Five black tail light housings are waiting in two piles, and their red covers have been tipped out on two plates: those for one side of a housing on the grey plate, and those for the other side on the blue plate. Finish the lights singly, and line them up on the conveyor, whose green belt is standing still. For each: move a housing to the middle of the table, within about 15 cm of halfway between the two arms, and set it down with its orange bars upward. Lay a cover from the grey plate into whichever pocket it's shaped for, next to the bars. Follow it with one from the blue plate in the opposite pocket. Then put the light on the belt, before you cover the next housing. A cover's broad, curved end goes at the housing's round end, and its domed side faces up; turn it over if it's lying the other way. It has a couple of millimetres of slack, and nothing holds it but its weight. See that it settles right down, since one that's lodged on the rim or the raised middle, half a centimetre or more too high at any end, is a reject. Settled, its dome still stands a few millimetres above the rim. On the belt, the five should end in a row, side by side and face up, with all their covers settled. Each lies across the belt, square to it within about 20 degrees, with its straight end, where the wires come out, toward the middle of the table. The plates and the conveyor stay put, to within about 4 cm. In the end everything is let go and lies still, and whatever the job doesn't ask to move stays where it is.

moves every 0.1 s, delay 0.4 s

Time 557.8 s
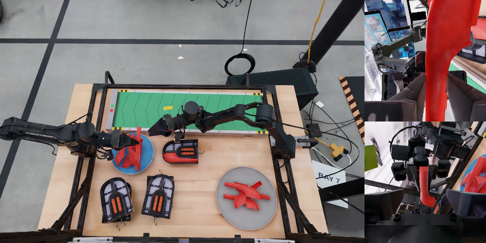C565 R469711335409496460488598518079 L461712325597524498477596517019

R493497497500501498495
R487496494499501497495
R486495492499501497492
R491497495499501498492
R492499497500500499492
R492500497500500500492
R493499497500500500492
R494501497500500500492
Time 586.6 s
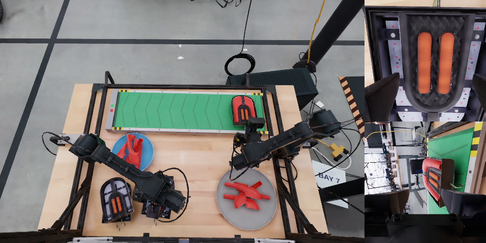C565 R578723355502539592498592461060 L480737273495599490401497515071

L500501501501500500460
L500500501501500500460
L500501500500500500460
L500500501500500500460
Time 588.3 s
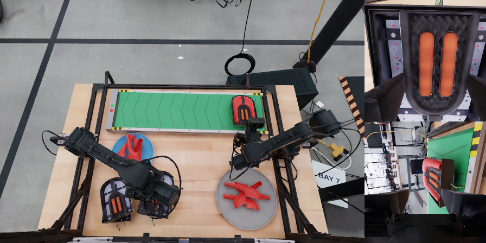C565 R578723355502539592498592461060 L481712273511598482402514514058

L500474500497500494490
L500490500
hold
hold
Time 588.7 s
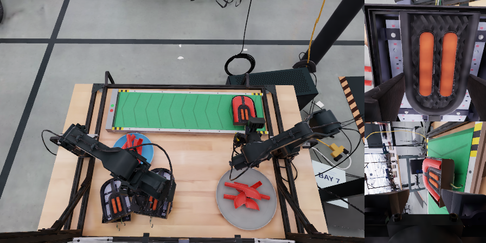C565 R578723355502539592498592461060 L481695273523594475404526513058

hold
hold
R499500499499499498500
R499501499498499496500
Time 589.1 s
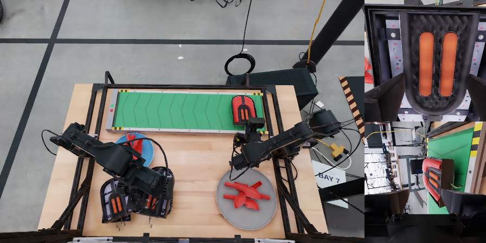C565 R578723355502539592498592461060 L481693273525593474405529512058

R499502498498499495500
R499503497497498493500
R499503496496498491500
R499503494495497489500
R498504494495496488500
R498505493494496486500
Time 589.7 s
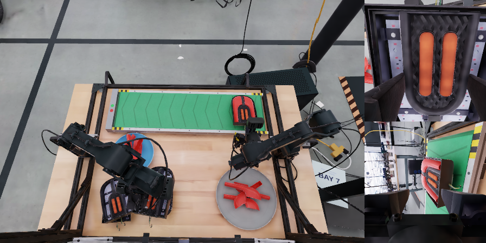C565 R577724354503541591504591459060 L481693273525593474405529512058

R498505492493495485500
R497506491492494485500
R497506491492493483500
R497506490491493482500
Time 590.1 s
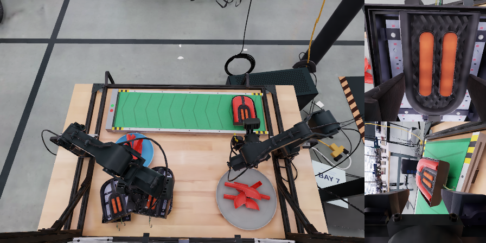C565 R577726352506547588521586453060 L481693273525593474405529512058

R497506488490492482500
R497507487489490482500
R496507486488489481500
R495507486488489481500
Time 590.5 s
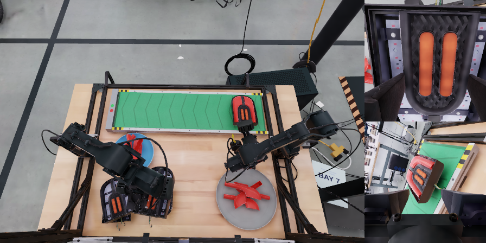C565 R576728348511554583543573447060 L481693273525593474405529512058

R495506485487488481500
R495506484486486481500
R495507482486485481500
R494507482485484482500
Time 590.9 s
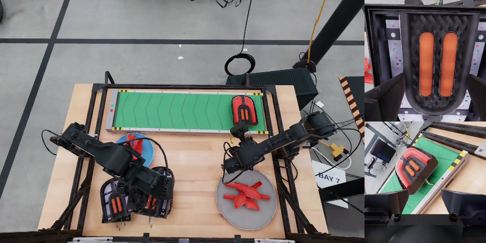C565 R574731343516564575567549444060 L481693273525593474405529512058

R494506481484483482500
R494505481484483483500
R494505480484482483500
R493505479483481484500
